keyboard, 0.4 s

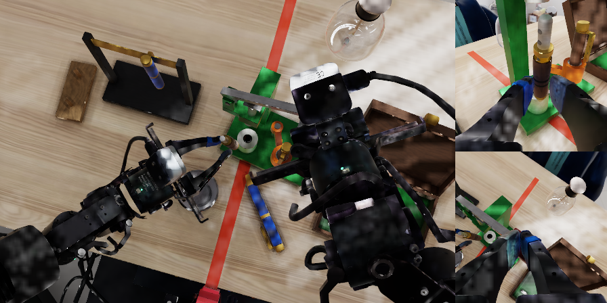R 97 507 165, -6 65 76, 94 -23 27, 0. L -5 718 170, 86 5 51, 51 3 -86, 15. Camera 818, 0 98 22, 100 0 0

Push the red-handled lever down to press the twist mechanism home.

R> d1 L> d10 f2 w7 x15
